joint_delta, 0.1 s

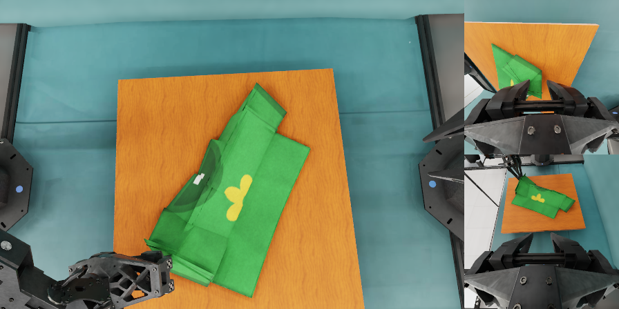R joints 16 -73 56 -13 61 17, -1 -295 251, -1 74 -67, 100 0 0, 41. L joints -34 3 27 30 53 37, -135 110 119, 24 -36 -90, 0 93 -37, 42. Camera -148 -22 781, 28 1 -96, -1 -100 -1

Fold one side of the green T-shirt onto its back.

R500500500500500500499 L504506502499501500458
